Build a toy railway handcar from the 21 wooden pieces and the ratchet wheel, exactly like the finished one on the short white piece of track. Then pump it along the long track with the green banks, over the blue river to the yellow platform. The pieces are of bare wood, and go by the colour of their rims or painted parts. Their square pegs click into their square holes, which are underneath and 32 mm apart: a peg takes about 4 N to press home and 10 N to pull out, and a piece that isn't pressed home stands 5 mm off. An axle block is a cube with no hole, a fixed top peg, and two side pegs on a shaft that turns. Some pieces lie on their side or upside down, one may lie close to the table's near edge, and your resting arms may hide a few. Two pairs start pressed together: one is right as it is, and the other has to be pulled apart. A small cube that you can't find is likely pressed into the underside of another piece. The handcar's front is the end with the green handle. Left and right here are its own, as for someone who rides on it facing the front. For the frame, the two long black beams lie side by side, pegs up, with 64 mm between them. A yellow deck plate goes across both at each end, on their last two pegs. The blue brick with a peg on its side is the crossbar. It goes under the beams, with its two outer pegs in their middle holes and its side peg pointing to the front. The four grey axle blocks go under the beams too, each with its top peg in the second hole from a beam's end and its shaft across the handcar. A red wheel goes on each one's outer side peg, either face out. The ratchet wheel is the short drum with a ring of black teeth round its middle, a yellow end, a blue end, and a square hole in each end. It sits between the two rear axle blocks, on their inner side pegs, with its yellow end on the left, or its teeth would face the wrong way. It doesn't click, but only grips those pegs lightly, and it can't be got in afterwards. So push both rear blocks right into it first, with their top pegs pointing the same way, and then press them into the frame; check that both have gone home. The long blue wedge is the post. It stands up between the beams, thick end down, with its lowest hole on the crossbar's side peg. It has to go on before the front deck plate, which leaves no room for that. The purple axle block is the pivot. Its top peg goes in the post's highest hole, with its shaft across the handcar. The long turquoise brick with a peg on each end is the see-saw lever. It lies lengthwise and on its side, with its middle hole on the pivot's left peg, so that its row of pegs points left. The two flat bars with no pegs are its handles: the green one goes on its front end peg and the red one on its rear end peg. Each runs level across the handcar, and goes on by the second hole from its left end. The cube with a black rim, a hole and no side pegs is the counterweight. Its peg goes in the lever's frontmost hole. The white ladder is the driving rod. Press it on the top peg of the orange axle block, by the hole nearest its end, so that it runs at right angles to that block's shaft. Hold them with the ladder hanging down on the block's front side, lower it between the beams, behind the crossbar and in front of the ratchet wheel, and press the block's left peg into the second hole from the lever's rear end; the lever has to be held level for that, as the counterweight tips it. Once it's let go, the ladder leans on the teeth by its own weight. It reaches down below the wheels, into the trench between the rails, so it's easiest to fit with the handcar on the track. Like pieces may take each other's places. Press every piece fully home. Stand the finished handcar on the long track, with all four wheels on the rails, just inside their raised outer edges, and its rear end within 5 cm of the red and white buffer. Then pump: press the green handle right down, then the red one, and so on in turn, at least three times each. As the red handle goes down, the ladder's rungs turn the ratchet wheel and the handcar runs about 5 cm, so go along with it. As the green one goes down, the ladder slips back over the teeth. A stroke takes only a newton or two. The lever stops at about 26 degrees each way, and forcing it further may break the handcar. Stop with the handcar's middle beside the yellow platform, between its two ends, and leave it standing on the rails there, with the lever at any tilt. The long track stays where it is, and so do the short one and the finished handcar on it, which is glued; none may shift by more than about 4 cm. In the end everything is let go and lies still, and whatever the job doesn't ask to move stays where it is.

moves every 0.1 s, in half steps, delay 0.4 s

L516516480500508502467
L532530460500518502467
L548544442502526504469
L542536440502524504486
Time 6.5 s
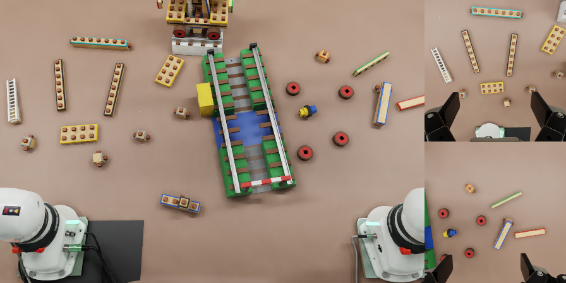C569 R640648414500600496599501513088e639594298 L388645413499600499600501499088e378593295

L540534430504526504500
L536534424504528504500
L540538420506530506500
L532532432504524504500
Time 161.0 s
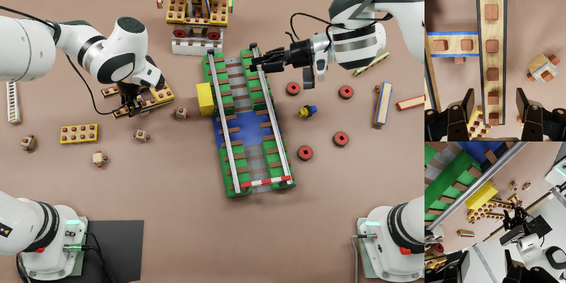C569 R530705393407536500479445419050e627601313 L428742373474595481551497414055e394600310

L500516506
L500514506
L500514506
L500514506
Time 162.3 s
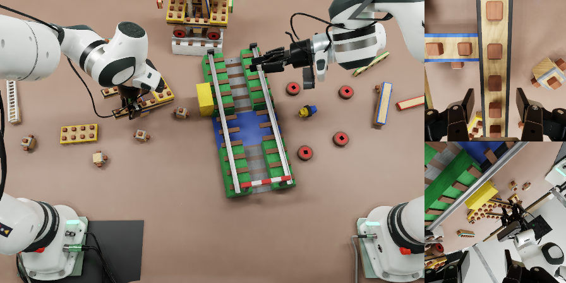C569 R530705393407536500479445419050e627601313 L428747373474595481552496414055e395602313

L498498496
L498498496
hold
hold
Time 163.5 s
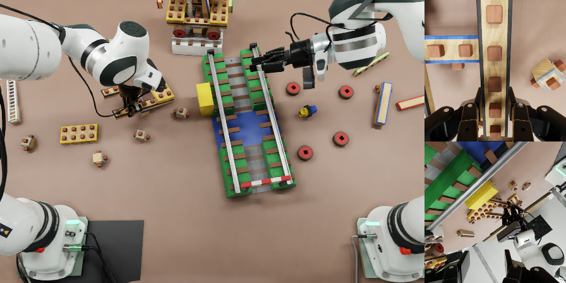C569 R530705393407536500479445419050e627601313 L428746373474595481552497414032e395602313

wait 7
L500468500
L498438498
L506430488508484498490
L516426478516472494490
L522446464522458490490
L524466450522452488490
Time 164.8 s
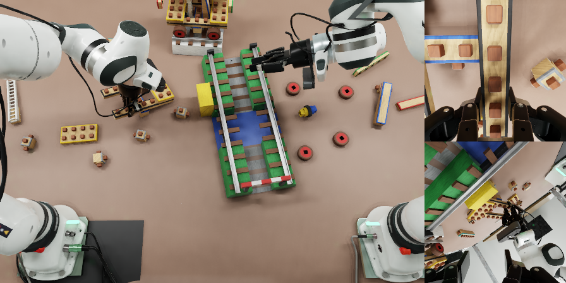C569 R530705393407536500479445419050e627601313 L428746373473594480552496414032e395601313

L524486442522450486490
L522498442522448484490
L522502444522448482490
L522500448522446482490
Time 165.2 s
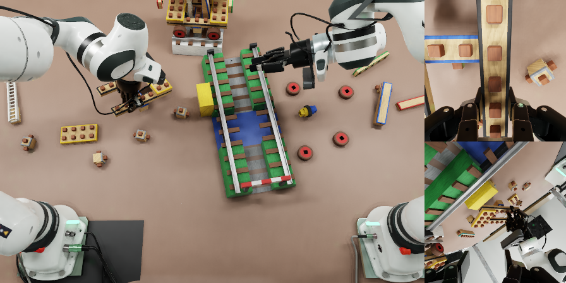C569 R530705393407536500479445419050e627601313 L430739373475595483563502422032e393599308

L522496450522446482490
L522494450520446482490
L524494450520446482490
L522496452518448482490
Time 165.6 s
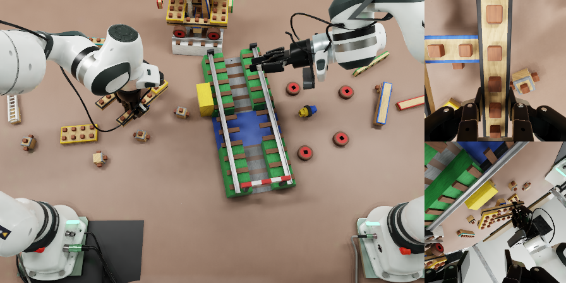C569 R530705393407536500479445419050e627601313 L433740367483598487581506441032e391596302

L514492462514462484490
L506496472510474488490
L502500482508484490490
L502502488508488490490
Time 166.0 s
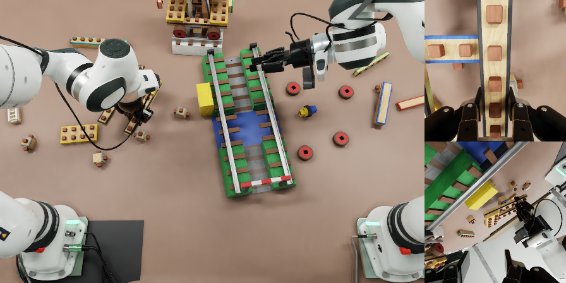C569 R530705393407536500479445419050e627601313 L437742361492599493594505465032e390595298

L504504488506492492490
L504508488506492492490
L506510490504492492490
L506512492504494492490
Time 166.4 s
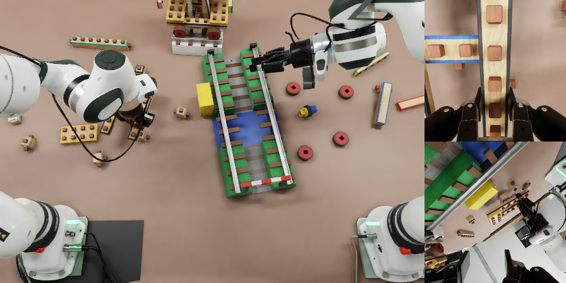C569 R530705393407536500479445419050e627601313 L438744358496600495597503478032e389594296

L506510492504494494490
L508508494504496494490
L508504496504496494490
L508502496504496494490
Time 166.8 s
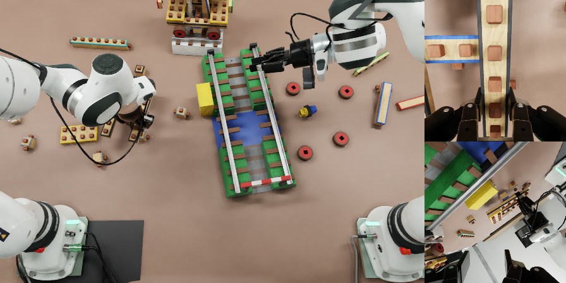C569 R530705393407536500479445419050e627601313 L438745357497600497598502480032e389594296

L506500496502496494490
L506500496502498494490
L504500496
hold
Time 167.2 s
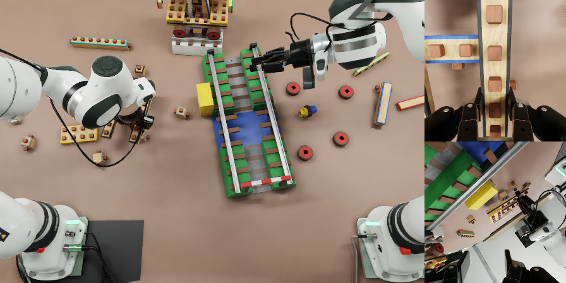C569 R530705393407536500479445419050e627601313 L438746357497600497598502481032e390594296

hold
L496496502
L496496502
L496496502
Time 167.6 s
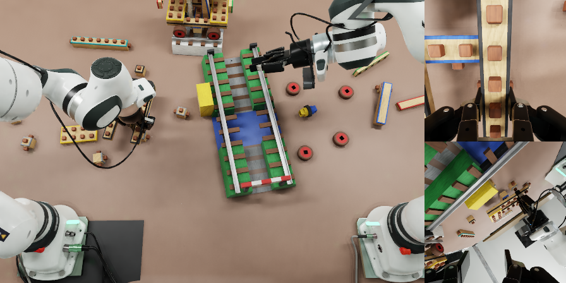C569 R530705393407536500479445419050e627601313 L439747356499600498598500482032e390594296

L496496502
L498496500
L498496500
L500496500
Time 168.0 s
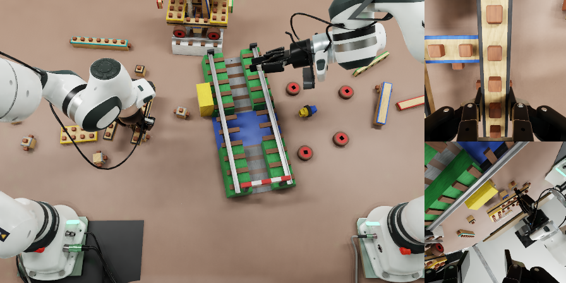C569 R530705393407536500479445419050e627601313 L439747356500600498598500482032e390594296

L500496500
L500500500502498502490
L500504502
L500506502
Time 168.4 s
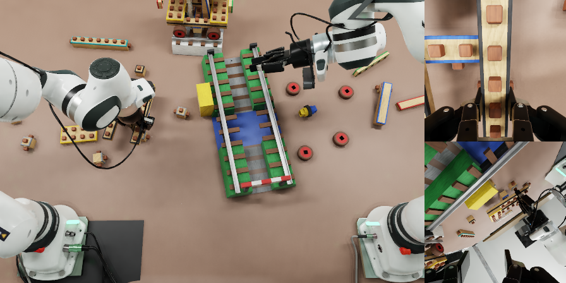C569 R530705393407536500479445419050e627601313 L439747357500600498598499482032e390594296

L498510500
L498512500
L498512500
L498512502
L500514502
L500514502
L500516502
L500516502
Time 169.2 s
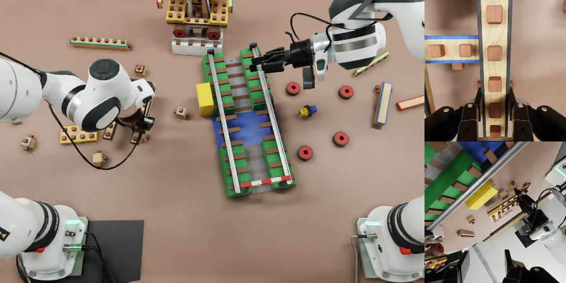C569 R530705393407536500479445419050e627601313 L439747356500600498598499482032e390594296

L500518502
L500518504
L500520504
L500522504
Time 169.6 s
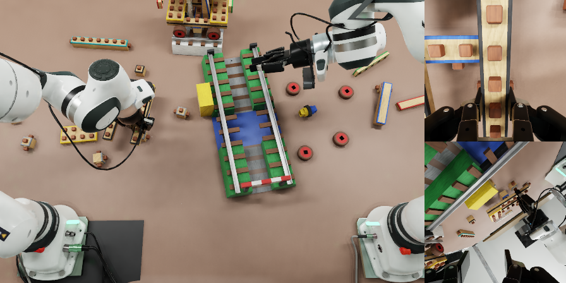C569 R530705393407536500479445419050e627601313 L439747356501600498598499482032e390594296

L500524504
L500524504
L500524504
L500522504
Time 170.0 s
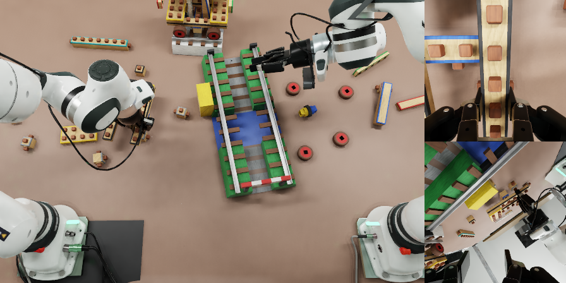C569 R530705393407536500479445419050e627601313 L439748356501600498598499482032e390594296

L500520506
L502520506
L502520506
L502518506
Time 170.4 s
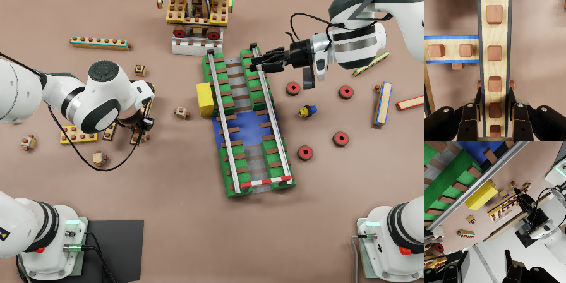C569 R530705393407536500479445419050e627601313 L439748356501600498598499482032e390595297

L502514506
L502508508
L502506506
L500506504
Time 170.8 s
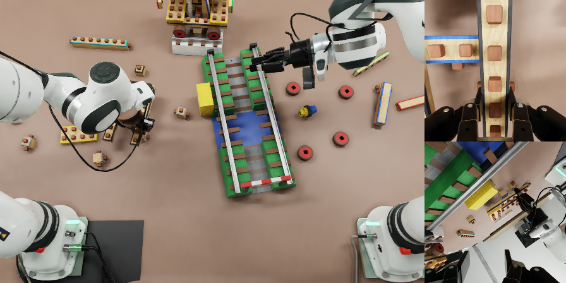C569 R531705393407536500479445419050e627601313 L438749356500600499598500482032e390595297

L500506502
L498506500
hold
hold
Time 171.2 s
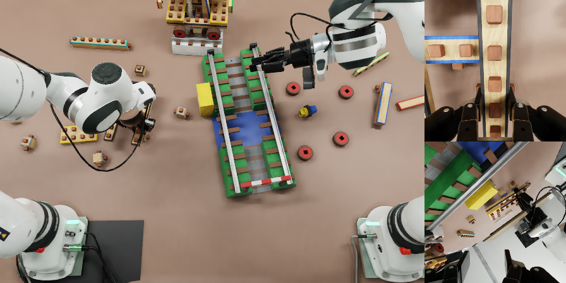C569 R531705393407536500479445419050e627601313 L439750356500600499598500483032e391595299

L502494502
L502494500
L502494500
L500494500
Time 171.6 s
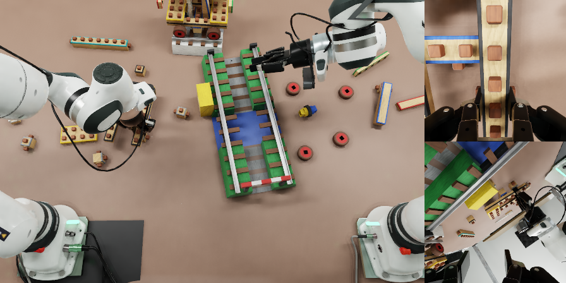C569 R531705393407536500479445419050e627601313 L438751357499600498599500483032e392596300

L500494500
L500498498
L498502498502500500490
L494512492500500502490
L490520486496500502490
L488526482494500502490
L488526482494500502490
L486528480492500506490
L484532476492500510490
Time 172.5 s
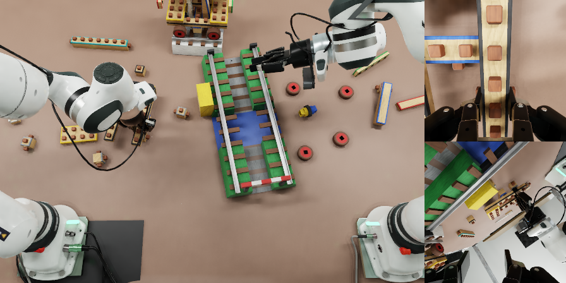C569 R531705393407536500479445419050e627601313 L439751357499600499598501482032e392596300

L484532476496500508490
L486530476498498508490
L486526478498498504490
L486524478500498500490
L486524478496498498490
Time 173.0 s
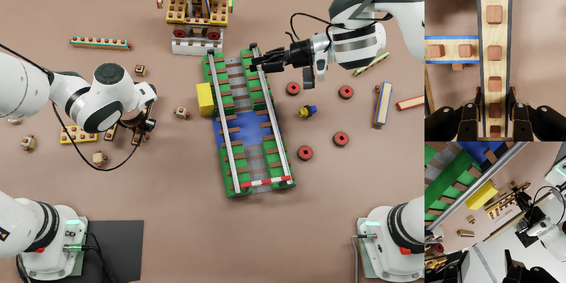C569 R531705393407536500479445419050e627601313 L438752357498600499598502482032e392596301

L486524478494498496490
L486524478492498498490
L486524478492500500490
L490518484494500500490
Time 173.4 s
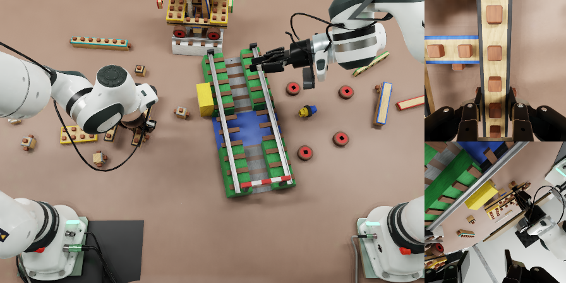C569 R531705393407536500479445419050e627601313 L438752357497600500598503482032e392596301

L492512488496500498490
L492512488
L492512488
L492512488
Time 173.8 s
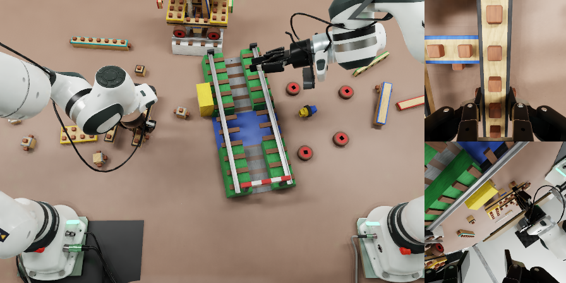C569 R531705393407536500479445419050e627601313 L438752357497600500599503483032e392596301

L492512488
L492512488
L492512488
L494512490
L494510490
L494510490
L494510490
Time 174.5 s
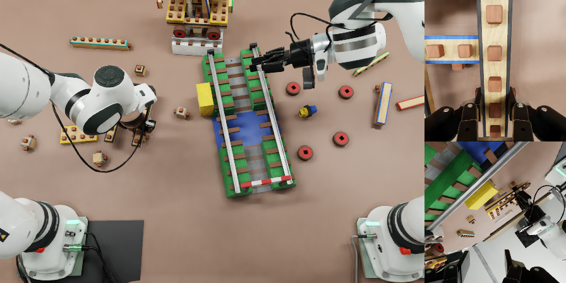C569 R531705393407536500479445419050e627601313 L438753356498600499599501483032e392596301

L494510490
L494510490
L494510490
L496504494
L500496500
L494506492492500502490
L490516486488500502490
L486522482486500504490
L484526478486500510490
L482530474488500518490
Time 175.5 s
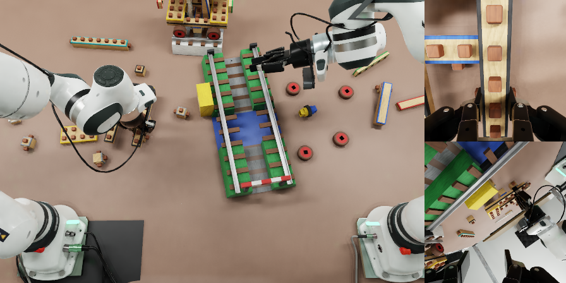C569 R531705393407536500479445419050e627601313 L438753356499600499599501483032e392596301

L482530474488500518490
L482530476494500516490
L482528476500500514490
L482528476504500508490
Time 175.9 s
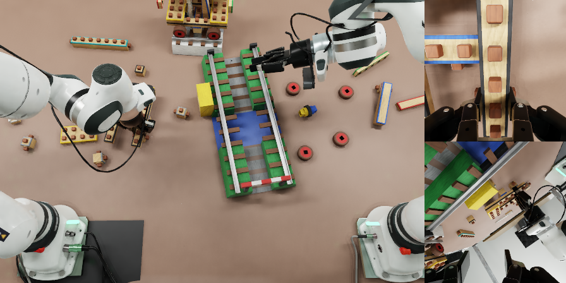C569 R531705393407536500479445419050e627601313 L438753356500600497599500483032e392596301

L482528476504500502490
L482528476500498496490
L482528474496498492490
L482528474488498494490
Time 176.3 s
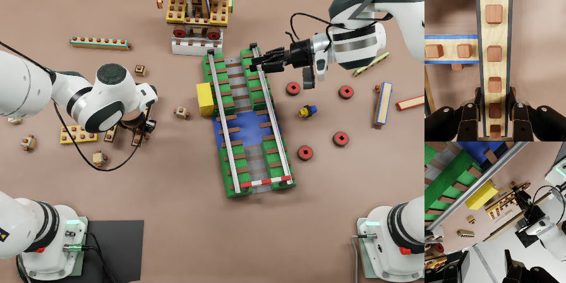C569 R531705393407536500479445419050e627601313 L438753356497600498598503482032e393596301

L482528474482500498490
L482528474484500506490
L482528474486500514490
L482528474490500514490
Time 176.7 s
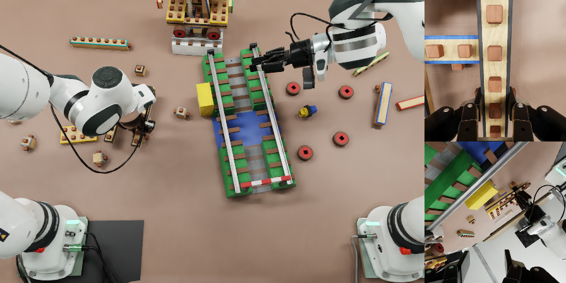C569 R531705393407536500479445419050e627601313 L438753356500600500599500483032e392596301

L482528476494498514490
L488522482496498510490
L492514488498498508490
L492514488498498508490
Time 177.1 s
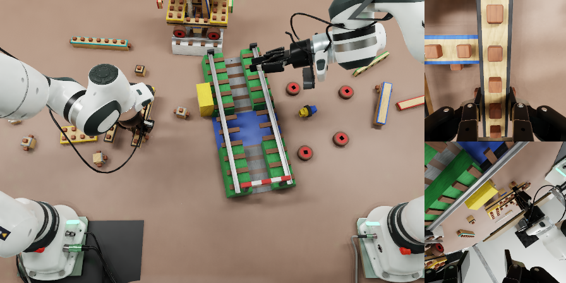C569 R531705393407536500479445419050e627601313 L438753356502600497598498482032e392596301

L492514488498498508490
L492514488498498508490
L492514488498498506490
L492514488496498506490
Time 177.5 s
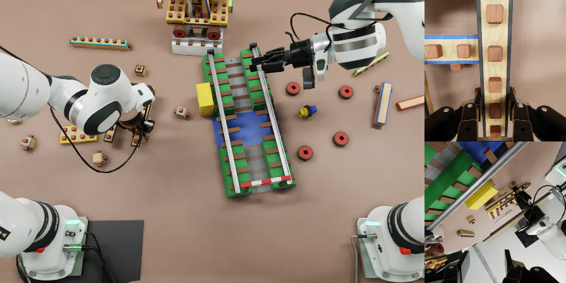C569 R531705393407536500479445419050e627601313 L438753356501600498598499482032e392596301

L492514488496498506490
L492514488496498506490
L492514488496498506490
L492514488496498506490
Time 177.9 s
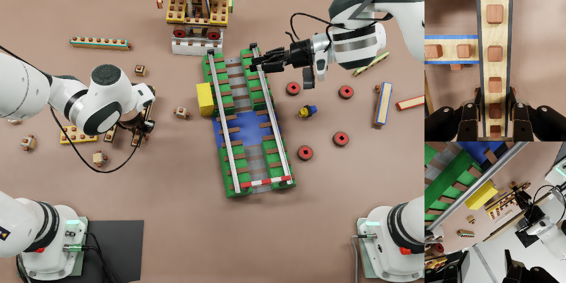C569 R531705393407536500479445419050e627601313 L438753356500600498598499482032e392596301

L492514488496498506490
L492514488496498506490
L492514488496498506490
L492514488496498506490
L496498496488498504490
L498484506480500504490
L500476510470500504490
L504472518466500506490
L510470524466500506490
L516472528468500506490
L520476528474500504490
L520478526478500504490
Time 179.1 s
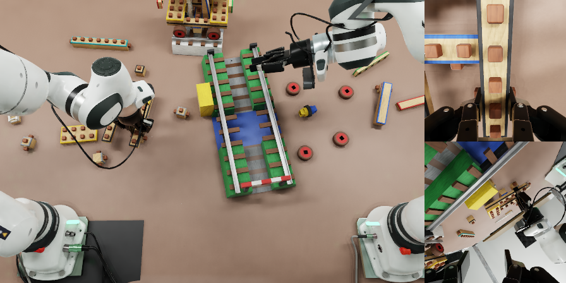C569 R531705393407536500479445419050e627601313 L437752355499599489598499482032e392596302

L518482524486500502490
L518484522490500502490
L518488520
L518488520
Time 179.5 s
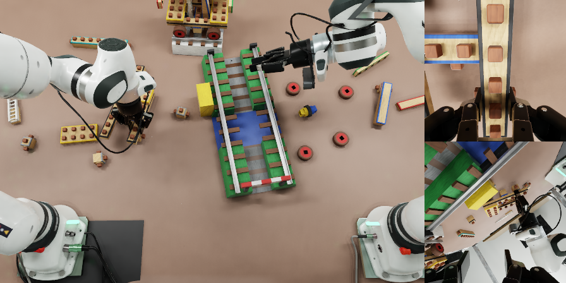C569 R531705393407536500479445419050e627601313 L436749356496596473598499482032e393598306

L518490520
L516490518
L514490516
L510490510
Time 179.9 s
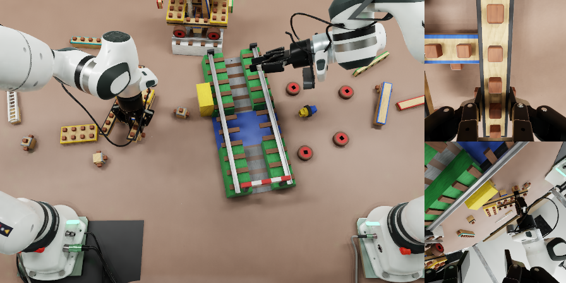C569 R531705393407536500479445419050e627601313 L436748357495595468598499483032e393599309

L506490504
L500490498
L498492496
L498494494
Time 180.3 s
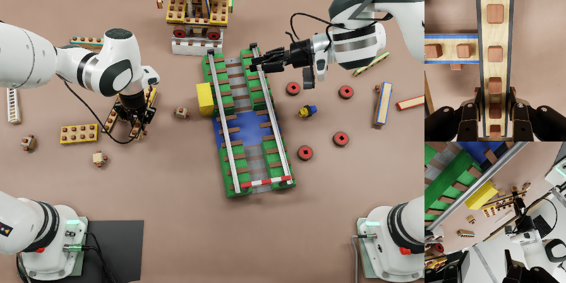C569 R531705393407536500479445419050e627601313 L438748359495594467598499483032e394600310

L498494494
L496494496
L496494496
L496494498
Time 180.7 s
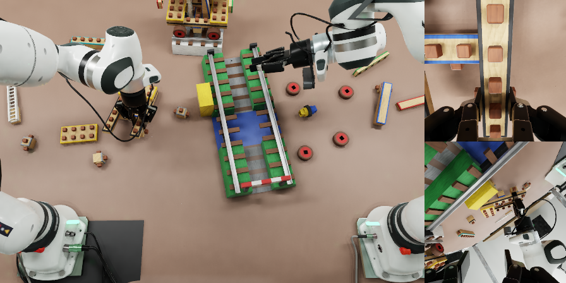C569 R531705393407536500479445419050e627601313 L439748360495594467598499483032e394600311

L496494498
L496494498
L494494498
L494496498
L496498496
L496500496
L498502496
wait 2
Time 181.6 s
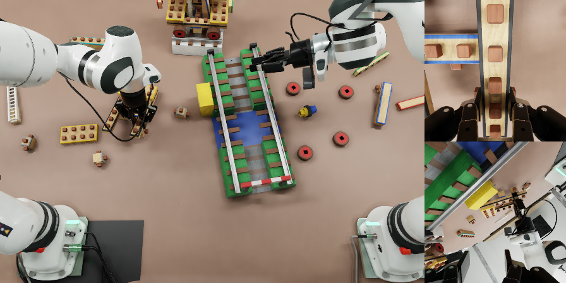C569 R531705393407536500479445419050e627601313 L439747360495594467598499482032e394600310

hold
L502500504
L502500504
L502500504
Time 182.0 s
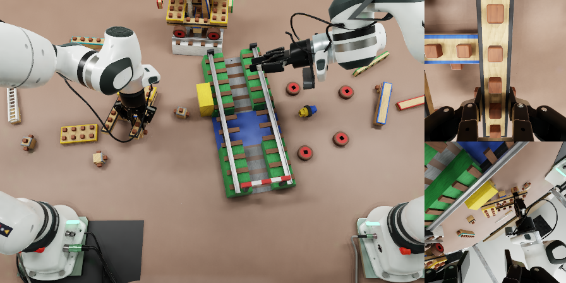C569 R531705393407536500479445419050e627601313 L438747359495594467598499482032e394600310

L502500504
L502500504
L502500504500500498517
L500500502500500498517
L500500502500500500517
L500502500500500500510
L500504498
L500506498
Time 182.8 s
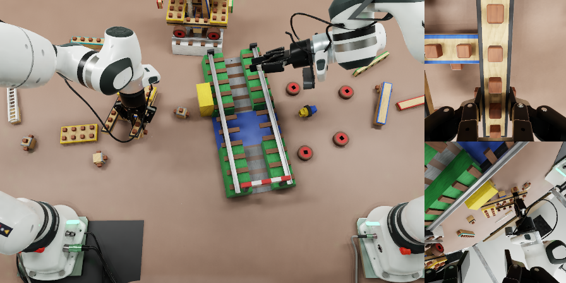C569 R531705393407536500479445419050e627601313 L438747359495594467598499483035e394600310

L500506496
L500506496
L500506496
L500506496
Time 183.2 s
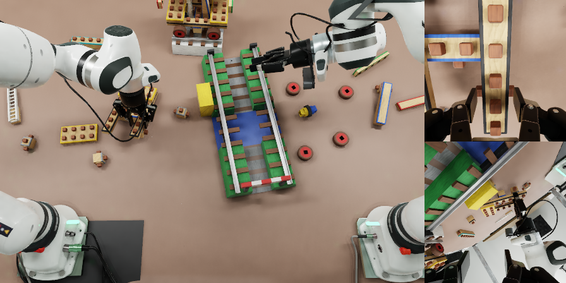C569 R531705393407536500479445419050e627601313 L438746360495595468598499483049e394599309

L500506498
L500476506
L500446514
L470424528500500500506
L438408538502500500506
L410418540504500500506
L400436536
L404456526504506502500
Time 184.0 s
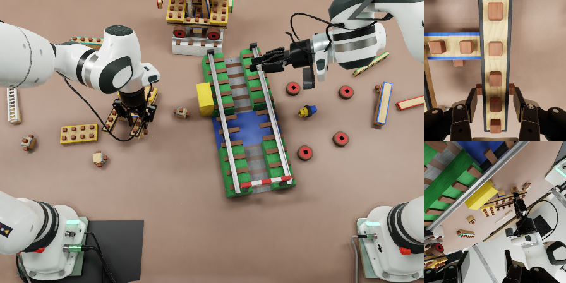C569 R531705393407536500479445419050e627601313 L438745360495594467598499483049e393599308

L418472514504506502500
L434480506502508502500
L450492500502508502500
L458500496502508502500
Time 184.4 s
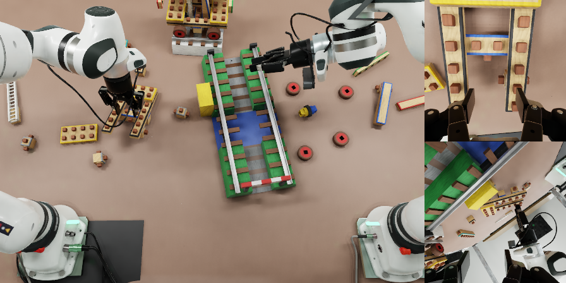C569 R531705393407536500479445419050e627601313 L429734366496595468599499485055e388596303

L464506496502506502500
L468508498502506500500
L470508500504506500500
L470508502504506500500
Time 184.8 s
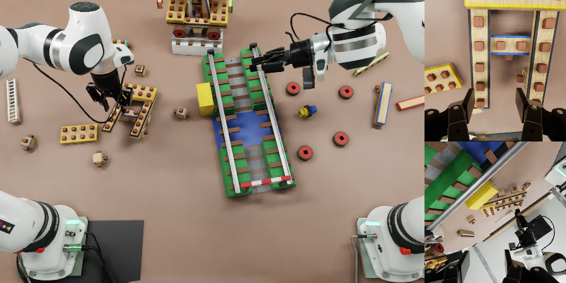C569 R531705393407536500479445419050e627601313 L421733367496595469599500485055e386595301

L470508504504506500500
L472506504504506500500
L476504506504506500500
L480500508504506500500
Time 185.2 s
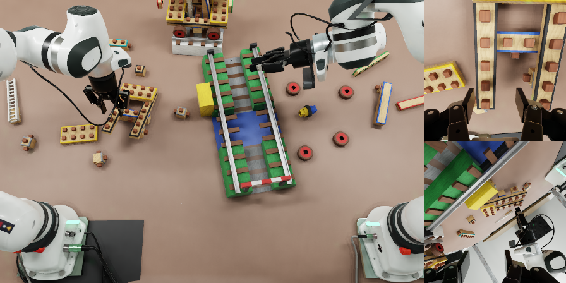C569 R531705393407536500479445419050e627601313 L419735366495595468599500485055e386595301

L482498508504508500500
L484496510504508500500
L484496508504506500500
L486496506
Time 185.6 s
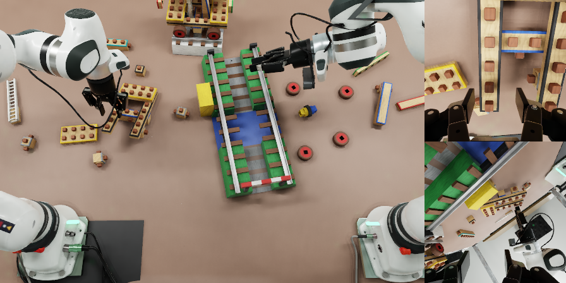C569 R531705393407536500479445419050e627601313 L417737365495595469599500485055e385595301

L490496502
L494494500
L500494498
L502496498
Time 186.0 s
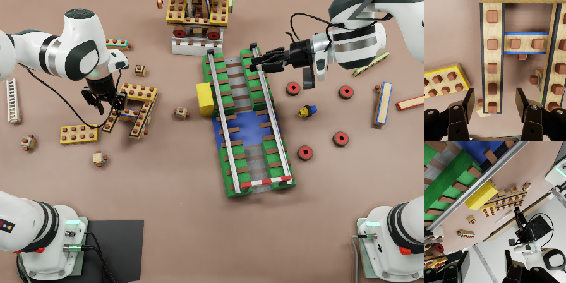C569 R531705393407536500479445419050e627601313 L416737366495595470599500483055e385595301

L504498498
hold
hold
hold
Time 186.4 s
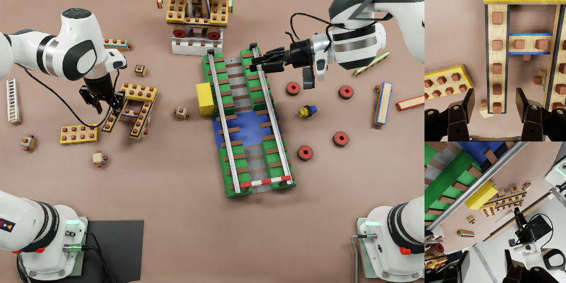C569 R531705393407536500479445419050e627601313 L415736367495595470598500483055e385595301

hold
hold
L500516500498500500500
L502530498496500500500
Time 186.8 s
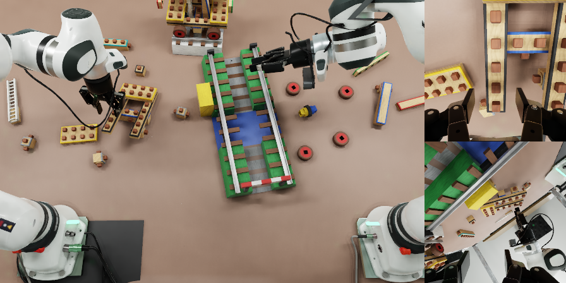C569 R531705393407536500479445419050e627601313 L415736366495595471598500482055e385595300

L502530498
L502538498
L504542498
L504544498
L504536498
L504534498
L504530500
